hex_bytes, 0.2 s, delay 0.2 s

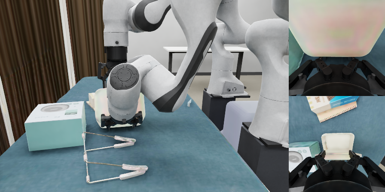R -101 217 769, 1 100 -9, 98 1 18, 85. L -84 345 702, -12 73 68, 98 -1 18, 81. Camera 360, 0 31 95, 100 0 0

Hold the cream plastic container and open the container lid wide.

7398017EA8008008000008048018127EE87F7F10C6
